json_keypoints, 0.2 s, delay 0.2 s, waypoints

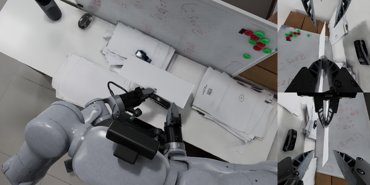R 229 -84 223, 87 39 -31, 34 -1 94, 52. L 268 16 214, 74 -60 -29, -35 2 -94, 9. Camera 89 -1 1148, 15 7 -99, 43 -90 0
{"right": {"points": [124.8, -130.8, 260.7, 216.4, -83.6, 189.4, 241.1, -84.2, 257.5]}, "left": {"points": [178.6, 88.6, 248.7, 262.8, 16.5, 200.5, 273.0, 16.0, 227.6]}}

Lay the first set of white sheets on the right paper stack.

{"right": {"points": [125.1, -131.3, 260.8, 216.9, -84.2, 189.8, 241.2, -84.6, 257.5]}, "left": {"points": [177.4, 77.9, 245.6, 263.6, 5.5, 202.8, 270.4, 5.3, 221.6]}}
